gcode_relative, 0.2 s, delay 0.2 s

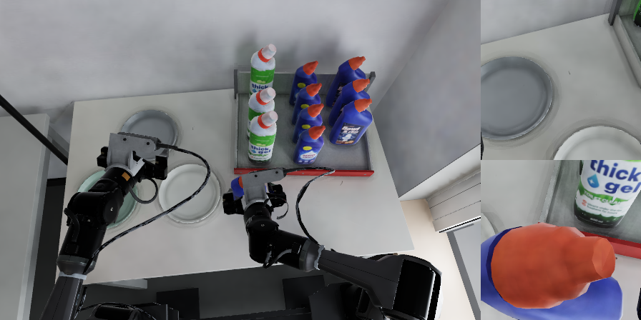R 271 -33 169, 67 6 -74, 10 -100 1, 93. L 348 202 276, 76 -21 -61, -26 -97 0, 92. Camera 18 12 974, 39 -3 -92, -8 -100 0

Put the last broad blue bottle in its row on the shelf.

T1 G91 G1 X1.0 Y-1.2 Z-8.8 A0.0 B0.0 C0.0 S93.6
T2 G91 G1 X0.0 Y0.0 Z0.0 A0.0 B0.0 C0.0 S93.8
